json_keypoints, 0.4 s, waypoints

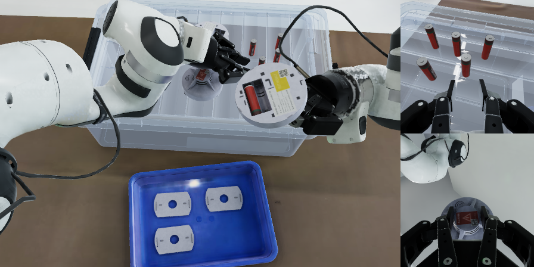R 311 -63 454, -52 73 45, -78 -62 11, 45. L 589 -48 209, 19 -78 -59, -97 -25 1, 36. Camera 1 13 910, 50 4 -87, 7 -100 -1
{"right": {"points": [372.8, -150.5, 399.4, 336.1, -43.0, 450.2, 285.3, -83.6, 457.3]}, "left": {"points": [566.2, 45.8, 279.7, 562.2, -55.2, 209.3, 616.3, -41.5, 208.7]}}

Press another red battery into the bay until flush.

{"right": {"points": [372.2, -151.0, 399.6, 320.5, -55.5, 452.3, 300.6, -71.2, 455.1]}, "left": {"points": [567.5, 45.7, 287.0, 563.7, -56.4, 217.9, 618.5, -42.9, 218.1]}}
